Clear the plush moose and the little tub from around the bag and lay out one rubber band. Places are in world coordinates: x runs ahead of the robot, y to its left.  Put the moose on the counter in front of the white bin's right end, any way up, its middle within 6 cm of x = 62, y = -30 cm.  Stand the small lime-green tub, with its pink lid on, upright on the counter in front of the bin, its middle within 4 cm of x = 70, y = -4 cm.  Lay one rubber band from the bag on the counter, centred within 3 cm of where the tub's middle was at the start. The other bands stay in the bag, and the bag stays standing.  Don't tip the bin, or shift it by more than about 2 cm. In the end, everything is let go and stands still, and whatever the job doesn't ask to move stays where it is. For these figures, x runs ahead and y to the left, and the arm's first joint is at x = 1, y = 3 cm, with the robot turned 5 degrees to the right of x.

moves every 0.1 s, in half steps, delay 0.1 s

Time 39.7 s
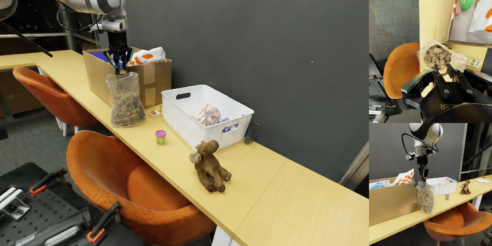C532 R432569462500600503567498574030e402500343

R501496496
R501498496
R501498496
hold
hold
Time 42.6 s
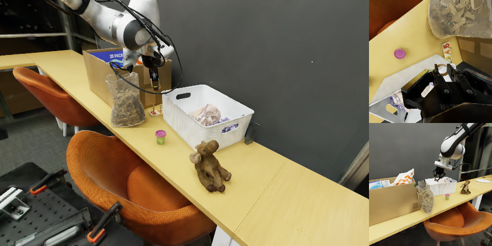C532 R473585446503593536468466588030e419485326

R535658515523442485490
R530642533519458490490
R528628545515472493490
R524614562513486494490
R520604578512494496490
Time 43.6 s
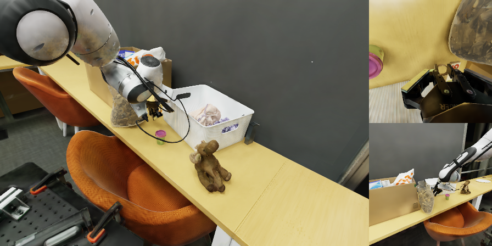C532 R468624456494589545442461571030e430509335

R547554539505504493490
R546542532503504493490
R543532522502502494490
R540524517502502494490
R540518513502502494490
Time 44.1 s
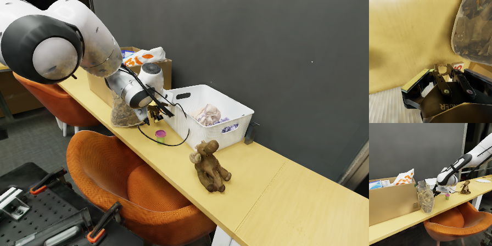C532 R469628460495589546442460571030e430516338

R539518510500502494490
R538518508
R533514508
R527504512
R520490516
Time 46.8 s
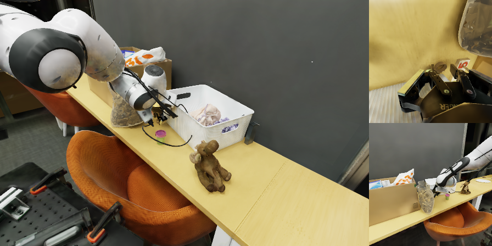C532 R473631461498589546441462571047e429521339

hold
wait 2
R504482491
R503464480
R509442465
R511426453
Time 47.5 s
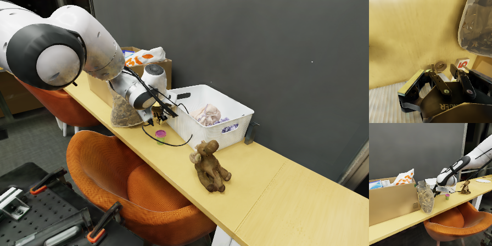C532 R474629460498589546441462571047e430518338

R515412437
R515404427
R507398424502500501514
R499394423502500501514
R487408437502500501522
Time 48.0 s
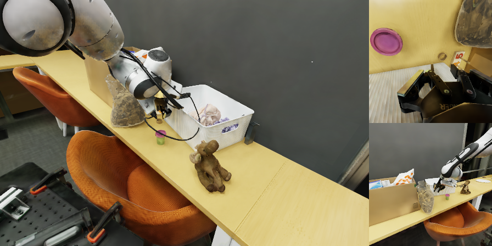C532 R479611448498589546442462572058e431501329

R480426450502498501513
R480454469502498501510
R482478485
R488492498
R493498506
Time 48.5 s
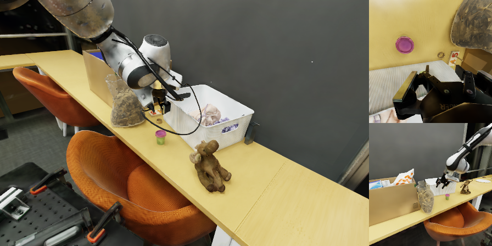C532 R477602440497589545442462572072e430489322

R498496512
R501494515
R503492514
R504494512
R505496510
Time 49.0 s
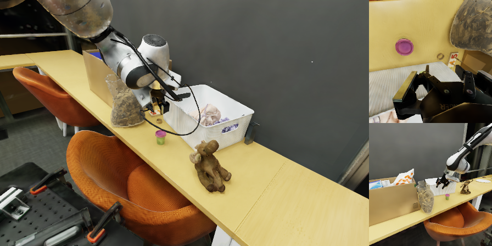C532 R476602441497589546442461571072e430489322

R504500508
R504502506
R502502505
R502502505
R502502505
R502502505
R502504505
R501504503
R501506503
R499504502
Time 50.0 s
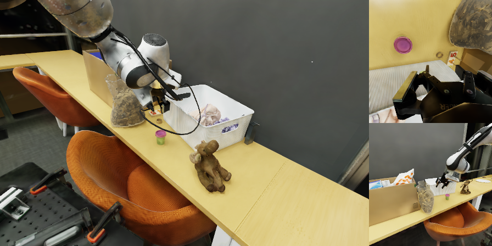C532 R477601441498588547442461571072e430489322

hold
hold
hold
hold
hold
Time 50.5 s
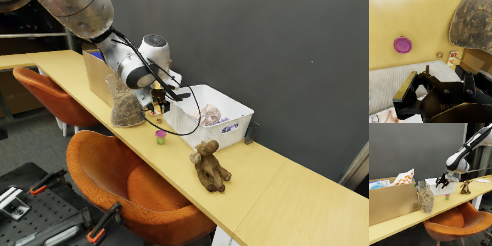C532 R477602442497588547442461571072e430489322

hold
hold
hold
hold
hold
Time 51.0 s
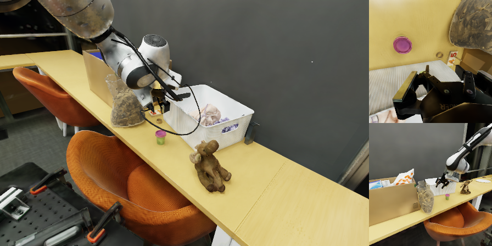C532 R477602442497588547442461571072e430489322

hold
hold
hold
hold
hold
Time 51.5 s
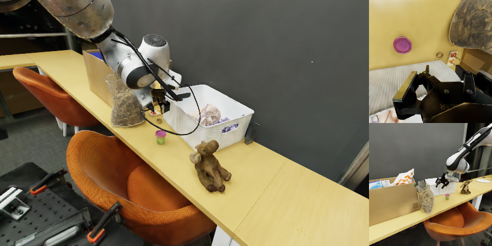C532 R477602442497588547442461571072e430489322

done
